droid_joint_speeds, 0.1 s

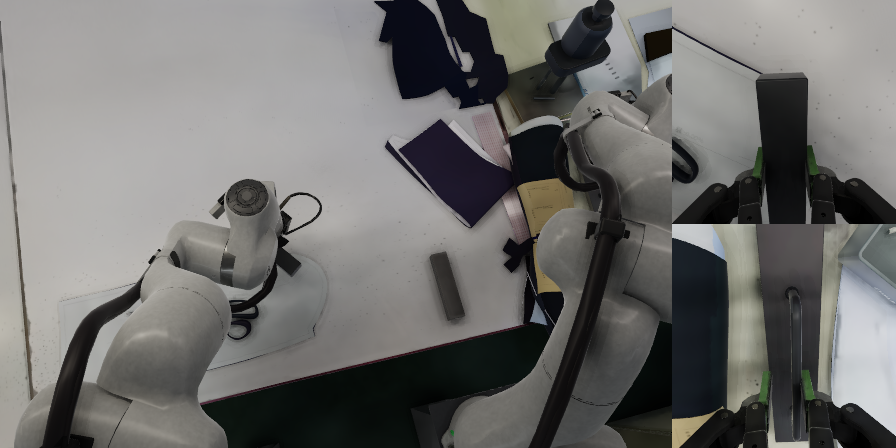R joints -23 36 -19 -103 16 136 -45, 500 -722 58, -1 1 -100, -6 -100 -1, 29. L joints -34 18 6 -129 -2 147 -62, 476 51 68, -1 1 -100, 61 -80 -1, 37. Camera 161 -23 1267, 27 -6 -96, -23 -97 0

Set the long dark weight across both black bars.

[0.00, -0.01, 0.01, -0.01, 0.00, 0.00, 0.04, 0.84, -0.25, 0.02, -0.25, 0.01, 0.12, 0.01, 0.07, 0.99]
